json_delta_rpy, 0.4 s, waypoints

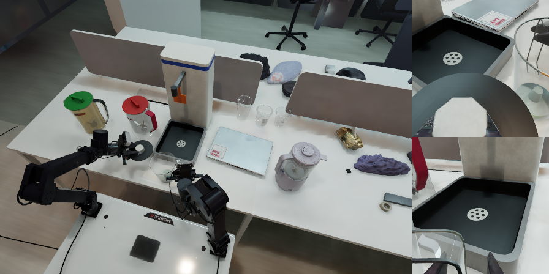R 295 -46 98, 90 41 -14, 40 -91 -10, 36. L 298 180 137, 52 -76 -40, -83 -56 -2, 38. Camera -210 -290 1056, 58 15 -80, 27 -96 1

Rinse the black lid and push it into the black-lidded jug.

{"right": {"position": {"x": -0.1, "y": -0.1, "z": 0.1}, "rotation": {"roll": 0.1, "pitch": 0.0, "yaw": 0.0}}, "left": {"position": {"x": 28.2, "y": -16.4, "z": 40.1}, "rotation": {"roll": -1.4, "pitch": 0.0, "yaw": 0.1}, "grip": 0.00}}
